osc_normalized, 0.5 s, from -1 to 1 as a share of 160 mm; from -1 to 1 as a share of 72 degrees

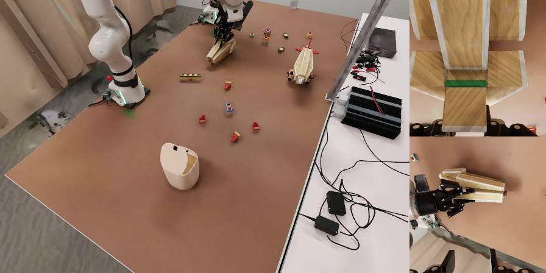R 353 -151 350, -49 47 -74, -9 -87 -49, 44. L 260 24 112, -8 -70 -71, 99 -11 -1, 32. Camera 861 -1146 848, -33 52 -78, 87 50 -3

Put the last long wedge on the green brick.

[0.000, 0.000, 0.000, 0.000, 0.000, 0.000, 0.00, 0.001, 0.000, -0.003, 0.000, 0.000, 0.000, 1.00]
